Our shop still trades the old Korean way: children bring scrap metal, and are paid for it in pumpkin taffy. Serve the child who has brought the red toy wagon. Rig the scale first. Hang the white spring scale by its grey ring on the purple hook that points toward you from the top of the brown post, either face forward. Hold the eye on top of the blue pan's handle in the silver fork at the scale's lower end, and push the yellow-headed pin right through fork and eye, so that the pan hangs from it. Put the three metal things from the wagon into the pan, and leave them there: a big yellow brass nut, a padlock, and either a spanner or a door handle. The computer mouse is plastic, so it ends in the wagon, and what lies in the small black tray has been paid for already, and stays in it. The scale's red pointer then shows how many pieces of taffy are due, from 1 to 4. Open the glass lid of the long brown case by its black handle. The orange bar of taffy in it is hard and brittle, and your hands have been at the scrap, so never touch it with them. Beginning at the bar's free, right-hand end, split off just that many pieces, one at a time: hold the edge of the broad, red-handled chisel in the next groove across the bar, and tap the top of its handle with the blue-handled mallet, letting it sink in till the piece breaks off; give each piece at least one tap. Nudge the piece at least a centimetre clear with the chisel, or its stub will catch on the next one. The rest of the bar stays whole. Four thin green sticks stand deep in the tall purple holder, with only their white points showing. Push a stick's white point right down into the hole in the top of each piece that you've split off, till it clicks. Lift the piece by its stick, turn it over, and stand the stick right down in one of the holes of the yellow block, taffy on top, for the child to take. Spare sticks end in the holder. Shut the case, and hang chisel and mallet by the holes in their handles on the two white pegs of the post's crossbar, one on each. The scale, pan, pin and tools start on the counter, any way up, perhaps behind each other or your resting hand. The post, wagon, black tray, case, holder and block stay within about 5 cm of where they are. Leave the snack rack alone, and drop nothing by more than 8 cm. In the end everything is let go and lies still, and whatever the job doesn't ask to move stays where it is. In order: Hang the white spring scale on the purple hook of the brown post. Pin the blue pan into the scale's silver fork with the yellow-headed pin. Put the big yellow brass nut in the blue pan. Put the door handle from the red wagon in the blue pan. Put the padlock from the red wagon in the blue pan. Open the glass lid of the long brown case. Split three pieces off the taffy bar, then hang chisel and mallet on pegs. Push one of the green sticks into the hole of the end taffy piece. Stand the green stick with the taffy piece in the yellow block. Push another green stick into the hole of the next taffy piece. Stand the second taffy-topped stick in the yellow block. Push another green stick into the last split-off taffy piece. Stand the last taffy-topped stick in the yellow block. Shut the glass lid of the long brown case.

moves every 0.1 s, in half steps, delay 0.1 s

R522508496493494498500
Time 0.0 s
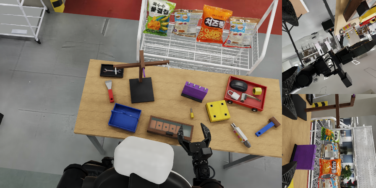C566 R566794345489510599599504511094e568765197 L531811285600502495499410457094e443775219

R543514490486490494500
R581520486475484486486e624470497
R600528480467476484486e653456505
R619526481463474479476
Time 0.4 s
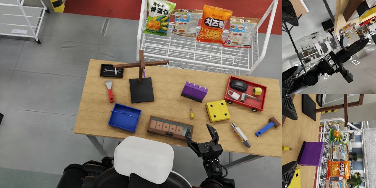C566 R579799342477529593597501524087e584760198 L531811285600502495499410457094e443775219

R627524479461476480481
R632522482461476478475
R634524483461478478482
R633524484466482481478
